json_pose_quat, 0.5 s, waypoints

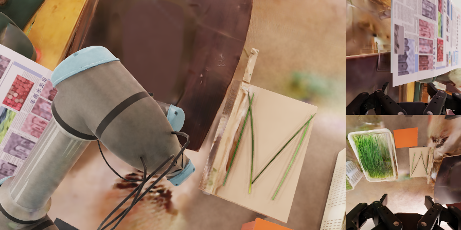R 380 -329 598, 47 4 -88, -2 100 3, 88. L 446 479 89, -4 91 -41, -8 40 91, 88. Camera 163 53 1363, 25 13 -96, 46 -89 0
{"right": {"position": [0.380, -0.329, 0.598], "rotation": [0.243, -0.009, 0.970, 0.017], "gripper": 0.088}, "left": {"position": [0.446, 0.479, 0.089], "rotation": [0.008, -0.045, 0.837, 0.545], "gripper": 0.088}}

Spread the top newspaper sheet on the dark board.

{"left": {"position": [0.442, 0.510, 0.092], "rotation": [0.006, -0.048, 0.837, 0.545], "gripper": 0.079}}
